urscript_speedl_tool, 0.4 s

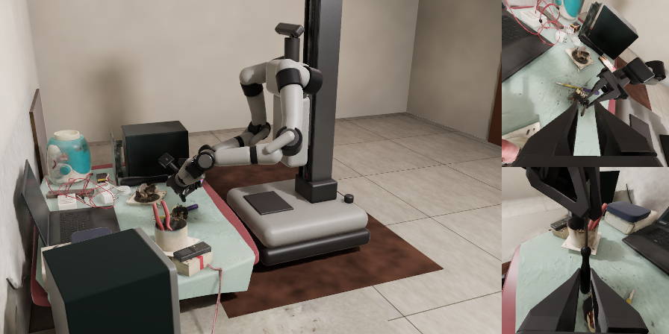R -266 743 1723, -13 39 -91, -99 1 14, 16. L -278 672 1668, -37 49 79, 66 -46 59, 26. Base. Camera 873, 0 34 94, 100 0 0

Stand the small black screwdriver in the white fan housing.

speedl(in_tool([0.001, -0.001, 0.001, 0.00, 0.00, 0.00]), a=5) # right
rq_move(230) # right
speedl(in_tool([-0.005, -0.006, -0.001, 0.02, -0.01, 0.00]), a=5) # left
rq_move(242) # left
set_base([0.000, 0.000, 0.000])
